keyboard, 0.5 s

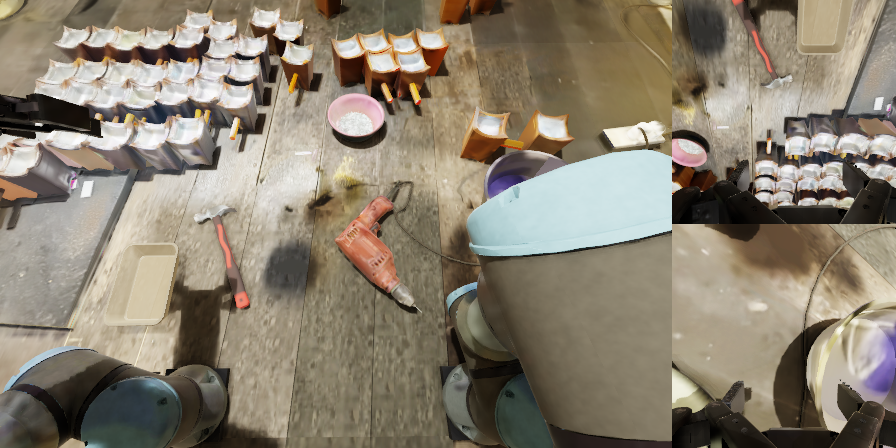R 566 606 194, -13 95 28, -41 -31 86, 87. L -377 325 295, 1 87 50, -100 2 -2, 88. Camera 759, 0 91 42, 100 0 0

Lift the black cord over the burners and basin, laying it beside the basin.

R> d1 r19 k1 l1
